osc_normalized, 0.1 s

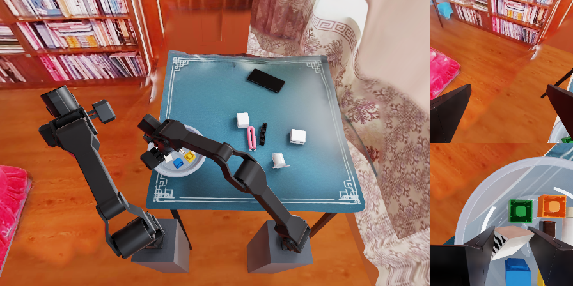R 308 219 53, 26 25 -93, 71 -70 1, 37. L 294 435 284, 62 43 -65, 56 -83 -2, 86. Camera -146 33 920, 50 0 -87, 1 -100 1

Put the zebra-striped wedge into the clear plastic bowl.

[-0.002, -0.004, -0.037, 0.000, 0.000, 0.000, 0.25, 0.000, 0.000, 0.000, 0.000, 0.000, 0.000, -1.00]
